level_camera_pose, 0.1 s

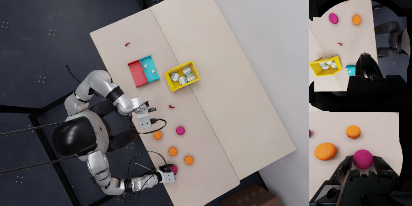R 104 1061 -281, 77 62 17, 21 0 -98, 49. L -48 873 25, 9 98 -19, -97 4 -26, 0. Camera 1077, 0 100 8, 100 0 0
R526765180577562517521500402049 L488718256509598481403504474000

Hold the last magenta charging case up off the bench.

R525761180577560521525502403006 L488718256509598481403504475000
